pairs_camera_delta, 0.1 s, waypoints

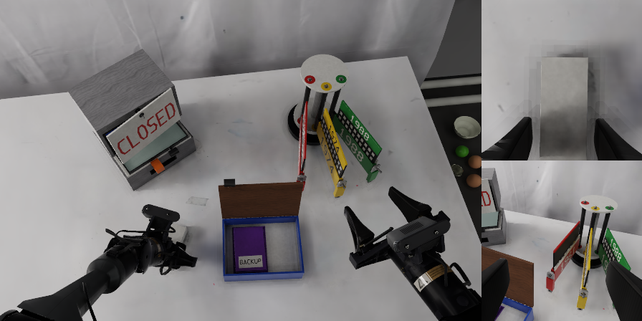R 215 74 676, -39 -66 65, 91 -37 17, 77. L -161 200 942, 15 16 98, 95 26 -19, 49. Camera 944, -2 -47 -88

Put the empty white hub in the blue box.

R: position x=+0 y=+0 z=+0 rotation rx=+0.1 ry=+0.1 rz=-0.1 grip=-1 | L: position x=+3 y=-4 z=+8 rotation rx=+1.4 ry=+0.2 rz=+0.0 grip=+1
